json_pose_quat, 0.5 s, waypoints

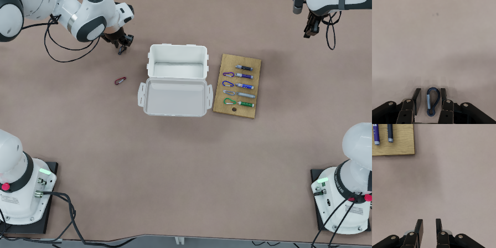R 547 -444 159, 0 0 -100, 98 -17 0, 23. L 569 277 19, 19 -4 -98, -21 -98 0, 33. Camera -271 -11 1123, 41 1 -91, 3 -100 1
{"right": {"position": [0.547, -0.444, 0.159], "rotation": [0.001, 0.766, 0.643, -0.003], "gripper": 0.023}, "left": {"position": [0.569, 0.277, 0.019], "rotation": [0.008, 0.990, -0.105, 0.095], "gripper": 0.033}}

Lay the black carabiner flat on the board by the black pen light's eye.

{"left": {"position": [0.572, 0.273, 0.009], "rotation": [0.011, 0.990, -0.105, 0.099], "gripper": 0.025}}
